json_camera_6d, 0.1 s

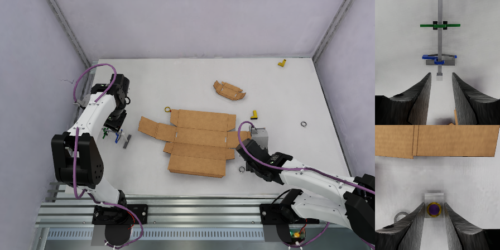R 259 143 968, 10 -16 98, 99 -4 -11, 25. L -283 7 965, -46 34 82, 25 -84 48, 28. Camera 946, -4 -50 -87
{"right": {"position": [0.259, 0.143, 0.968], "rotation": [-0.061, -0.986, -0.157, 0.993, -0.044, -0.109], "gripper": 0.025}, "left": {"position": [-0.283, 0.007, 0.965], "rotation": [-0.853, -0.430, -0.297, 0.254, -0.839, 0.482], "gripper": 0.028}}

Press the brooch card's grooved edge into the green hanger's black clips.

{"right": {"position": [0.245, 0.114, 0.961], "rotation": [-0.004, -0.964, -0.268, 0.998, 0.012, -0.058], "gripper": 0.000}, "left": {"position": [-0.283, 0.007, 0.965], "rotation": [-0.854, -0.428, -0.296, 0.254, -0.839, 0.481], "gripper": 0.028}}
